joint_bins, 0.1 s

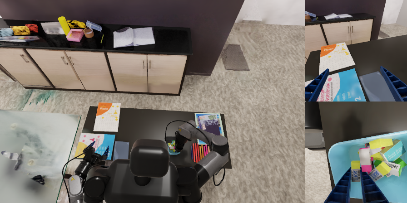R joints -66 -65 83 -94 82 -66 44, 287 -222 39, -28 16 -95, 96 -4 -29, 17. L joints 53 13 27 -134 -68 -42 -9, 247 312 206, 93 -27 -26, -28 -96 1, 101. Camera -110 -42 1379, 53 1 -85, 5 -100 1

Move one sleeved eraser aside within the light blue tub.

128 128 128 128 128 128 128 72 128 128 128 128 128 128 128 255
